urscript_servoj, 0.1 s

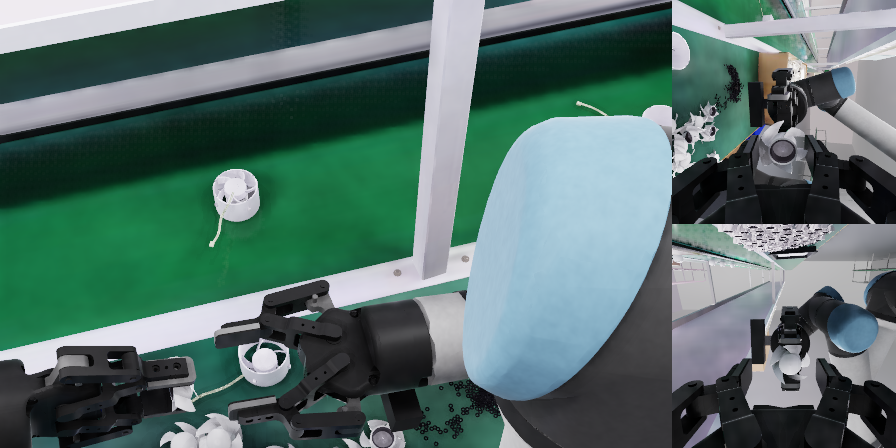R joints -202 -76 132 -37 -22 -17, 327 18 190, 2 99 12, -100 2 2, 57. L joints -191 -74 148 -203 -163 -41, 321 74 207, 0 -97 -23, 0 -23 97, 40. Camera -10 26 925, 52 -14 -84, -26 -97 0
servoj([-3.5336, -1.3233, 2.2988, -0.6496, -0.3846, -0.2884]) # right
rq_move(84) # right
servoj([-3.3345, -1.2985, 2.5884, -3.5465, -2.8426, -0.7079]) # left
rq_move(134) # left

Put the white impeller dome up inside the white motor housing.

servoj([-3.5082, -1.2160, 2.2528, -0.4814, -0.4277, -0.5130]) # right
rq_move(254) # left
